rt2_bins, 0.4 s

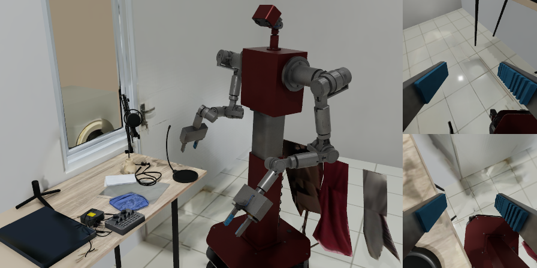R 254 -359 78, 2 -46 -89, -100 -9 2, 74. L 449 378 51, 72 2 -70, -2 -100 -4, 74. Base. Camera 1124 1322 855, -46 -82 -34, -87 49 0

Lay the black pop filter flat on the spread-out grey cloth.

0 128 128 128 128 128 128 0 128 128 128 128 128 128 0 138 141 134
